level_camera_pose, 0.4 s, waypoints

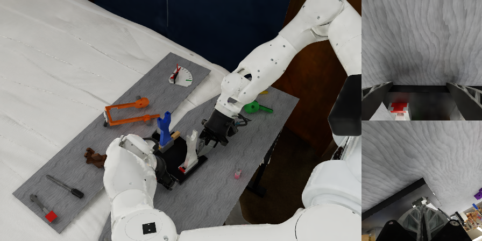R 58 859 556, -48 72 -50, 36 -35 -86, 0. L -49 884 493, 31 89 33, -72 0 69, 80. Camera 1038, 0 78 63, 100 0 0
R515715389452572450536465414000 L488721373531589533428500569080

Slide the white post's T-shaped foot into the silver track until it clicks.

L491720375533588533429500570081
